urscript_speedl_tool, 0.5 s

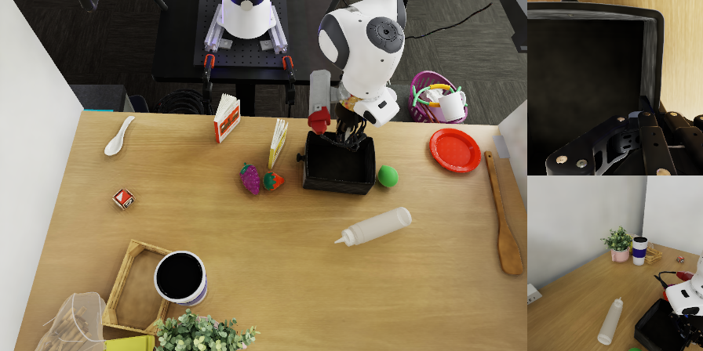R 232 781 499, 0 100 1, 9 -1 100, 6. Camera 828, 4 90 44, 100 -5 0

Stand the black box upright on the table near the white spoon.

speedl(in_tool([0.007, 0.008, -0.146, -0.03, 0.03, 0.00]), a=5)
rq_move(254)
